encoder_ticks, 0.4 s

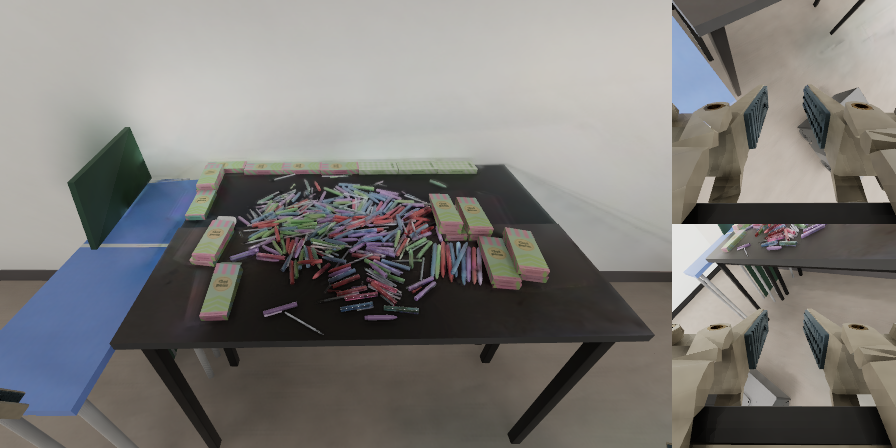R joints 89 10 55 115 43 28 -143, 436 -448 130, 52 65 -56, 55 -75 -37, 30. L joints -93 1 73 -117 -110 57 15, 515 490 126, 23 -50 -84, -58 -76 29, 30. Base. Head 0 38. Camera 299 0 633, 79 0 -61, 0 -100 0
3066,2163,2678,3353,2535,2364,421,30,985,2057,2879,722,792,2699,2214,30,0,0,2048,2048,2485

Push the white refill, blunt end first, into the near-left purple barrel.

3065,2163,2678,3353,2534,2364,421,30,985,2057,2879,722,792,2699,2214,29,20,2,2048,2048,2484
